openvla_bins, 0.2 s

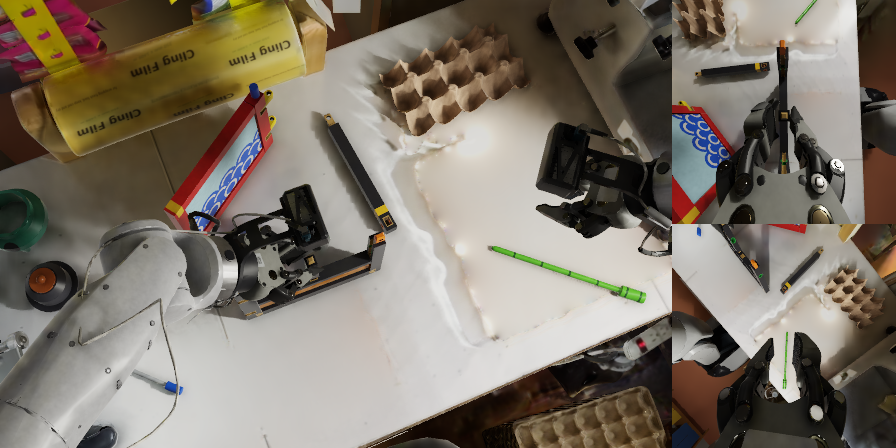R 247 -30 857, -61 5 79, 30 -91 29, 26. L -34 50 934, 66 -2 75, 36 89 -29, 14. Camera 1063, 0 -30 -95

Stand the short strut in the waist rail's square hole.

128 128 128 128 128 128 58 128 128 131 128 128 128 0
